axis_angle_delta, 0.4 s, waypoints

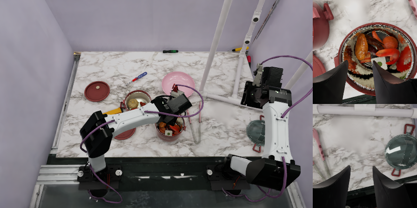R 259 -370 222, 54 -14 -83, -25 -97 1, 39. L 237 -11 122, 54 -11 -84, -39 -91 -13, 41. Camera -169 51 972, 49 -2 -87, -1 -100 1

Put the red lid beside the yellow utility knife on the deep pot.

right position: 0.0 0.0 0.0; rotation: -0.06 0.95 0.31 0.1; gripper: 3.8
left position: -3.0 10.8 0.8; rotation: -0.07 0.66 -0.75 16.8; gripper: 3.4
